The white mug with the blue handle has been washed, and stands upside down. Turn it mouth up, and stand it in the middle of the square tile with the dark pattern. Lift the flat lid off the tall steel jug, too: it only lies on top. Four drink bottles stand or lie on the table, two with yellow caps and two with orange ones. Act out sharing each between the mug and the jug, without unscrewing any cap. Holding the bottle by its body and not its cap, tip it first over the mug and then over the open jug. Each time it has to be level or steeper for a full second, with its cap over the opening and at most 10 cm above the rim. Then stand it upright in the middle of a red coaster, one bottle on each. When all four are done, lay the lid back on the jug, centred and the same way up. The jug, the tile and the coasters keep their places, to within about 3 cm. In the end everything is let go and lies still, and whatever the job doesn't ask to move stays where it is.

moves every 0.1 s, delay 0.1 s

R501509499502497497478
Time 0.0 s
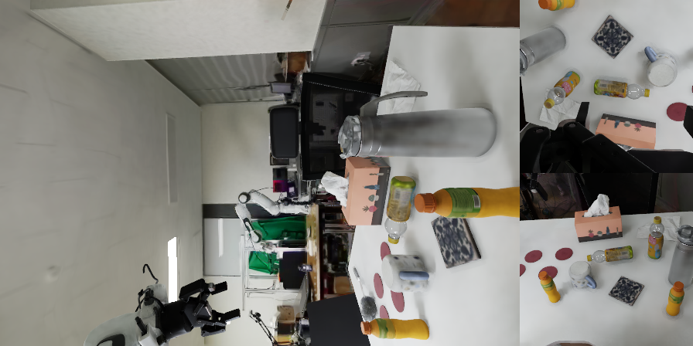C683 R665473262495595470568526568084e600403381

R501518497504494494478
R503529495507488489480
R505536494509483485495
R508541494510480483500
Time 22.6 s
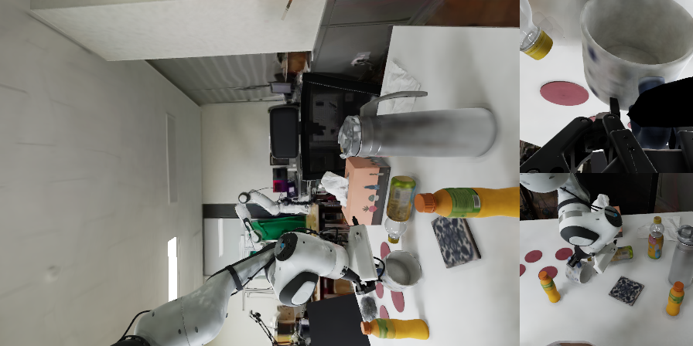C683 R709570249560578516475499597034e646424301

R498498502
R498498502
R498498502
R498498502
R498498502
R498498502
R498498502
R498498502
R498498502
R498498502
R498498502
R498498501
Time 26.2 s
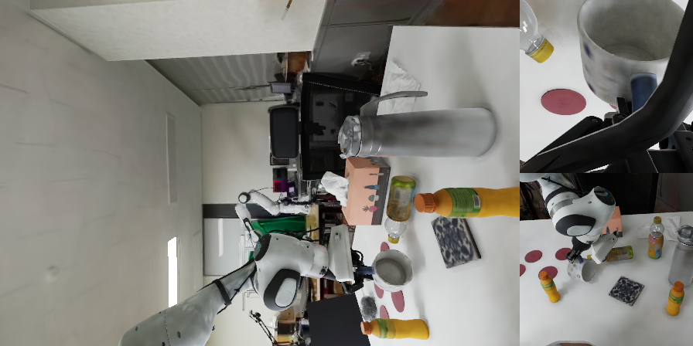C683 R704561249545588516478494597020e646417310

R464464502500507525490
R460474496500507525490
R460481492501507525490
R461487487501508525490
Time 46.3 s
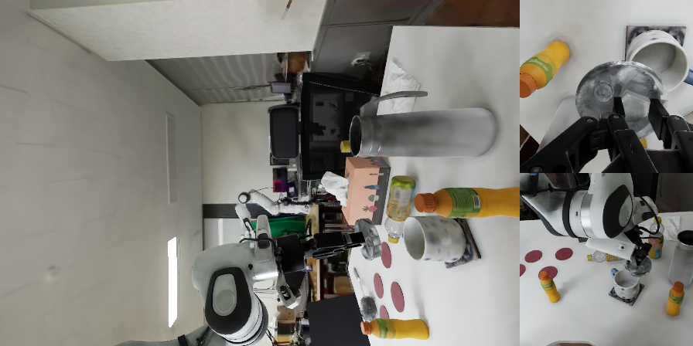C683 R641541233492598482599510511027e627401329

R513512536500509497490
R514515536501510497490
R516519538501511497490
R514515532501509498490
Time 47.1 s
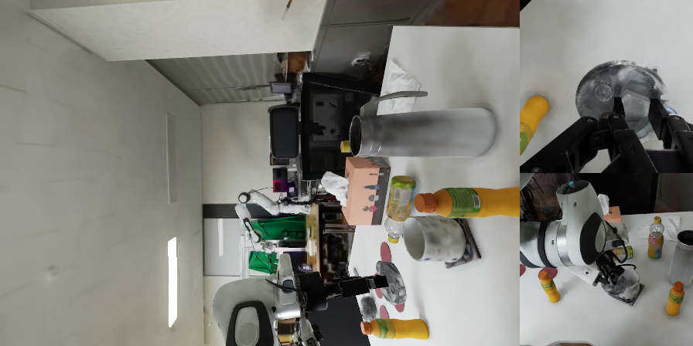C683 R650552252494599486600506498027e629402330

R510537514504512499490
R508541511505513498490
R508546509506513497490
R504536503504510498490
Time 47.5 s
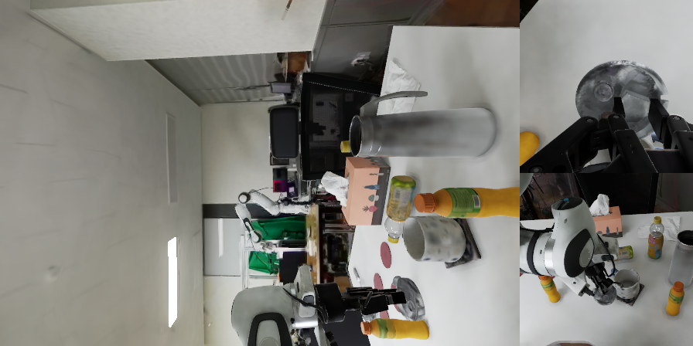C683 R655562259495599491599503488027e637405325

R503538499505509498490
R503538497506510497490
R504535497506509497490
R503534496504507498490
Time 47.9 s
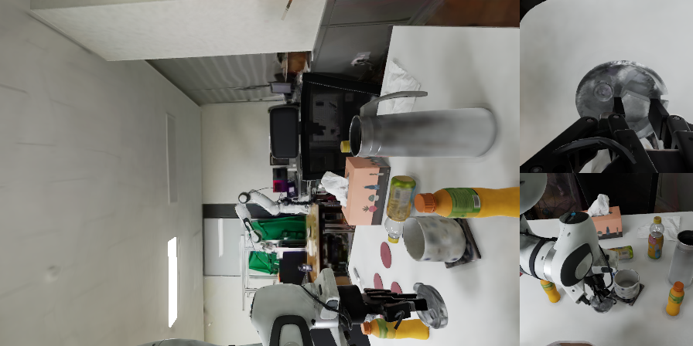C683 R657573262498600496598501480027e641411316

R502532495503505499490
R502529497502504499490
R501522497502504499490
R500518497501503499490
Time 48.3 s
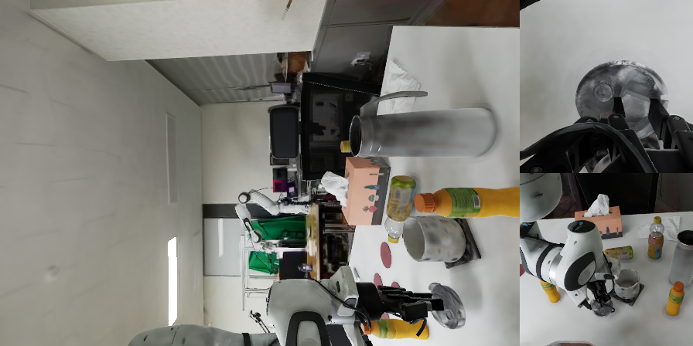C683 R658580262499600499597501477027e642416308

R499515496
R499514497
R499514498
R498512498
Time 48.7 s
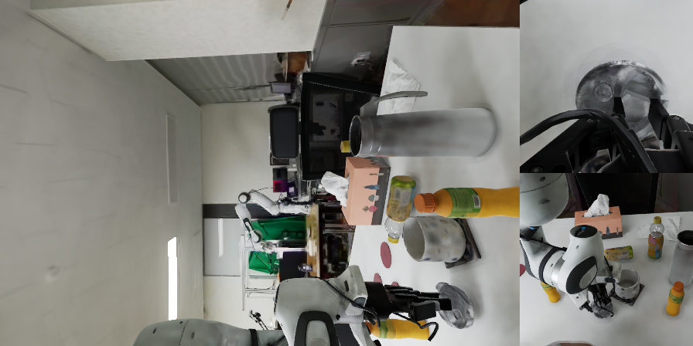C683 R658584261500600500597500476027e642419304

R498512498
R498513497
R498512497
R498510498
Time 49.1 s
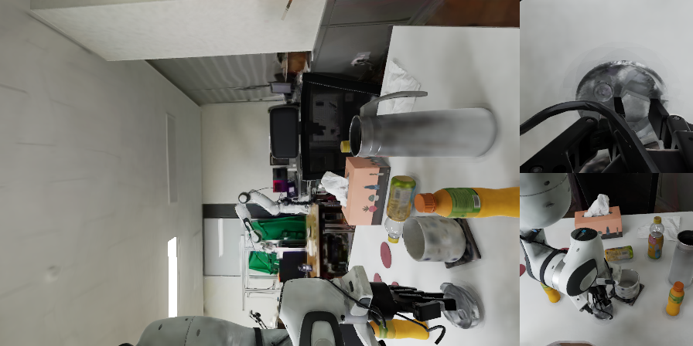C683 R658587261500600500597500476027e643421302

R498508498
R498506498
R498505498
R497504498
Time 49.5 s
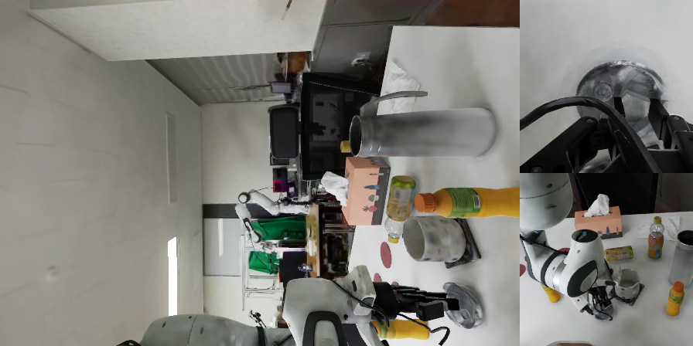C683 R658588261500600500597500476027e643422301

R498504499
R498503499
R499502500
hold
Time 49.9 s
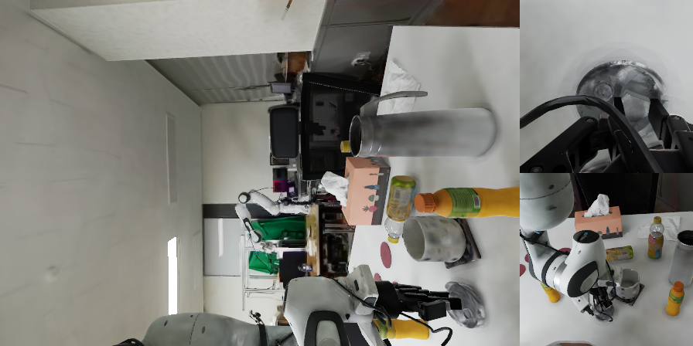C683 R658589261500600500597500474027e643423300

hold
hold
R500499500500500500516
R500499500500500500516
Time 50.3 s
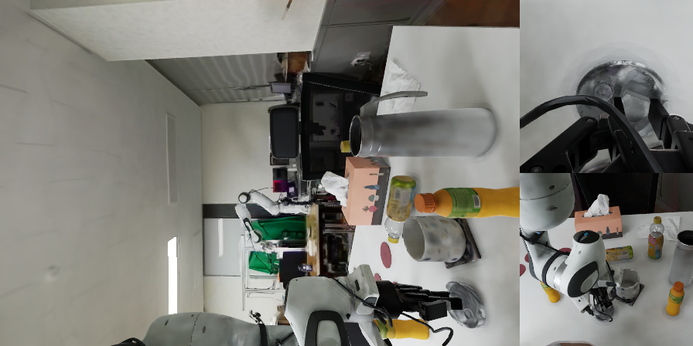C683 R658589261500600500597500474026e643423300

R500499500500500500516
R500499500500500500508
hold
hold
